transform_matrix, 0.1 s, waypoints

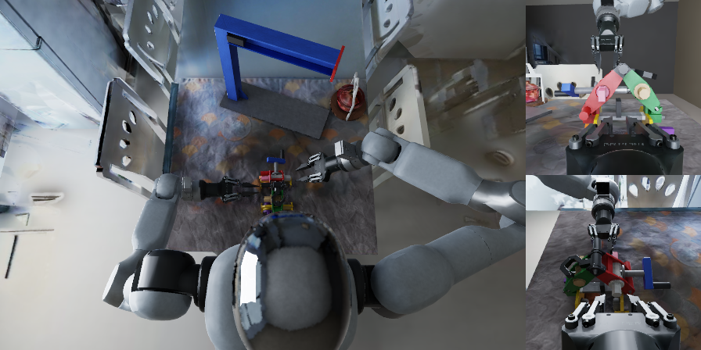R 346 -72 139, -3 69 -73, 100 2 -2, 33. L 316 66 69, 4 -100 -5, -100 -4 0, 21. Camera -8 28 1217, 31 1 -95, 2 -100 -1
right matrix: -0.004 1.000 -0.025 0.346 0.726 0.020 0.687 -0.072 0.688 -0.016 -0.726 0.139; gripper: 0.033
left matrix: -0.001 -0.999 0.040 0.316 -0.049 -0.040 -0.998 0.066 0.999 -0.003 -0.049 0.069; gripper: 0.021

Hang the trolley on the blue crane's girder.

right matrix: -0.005 1.000 -0.022 0.346 0.721 0.018 0.693 -0.071 0.693 -0.012 -0.721 0.140
left matrix: -0.003 -0.999 0.038 0.315 -0.049 -0.038 -0.998 0.064 0.999 -0.005 -0.049 0.069; gripper: 0.019
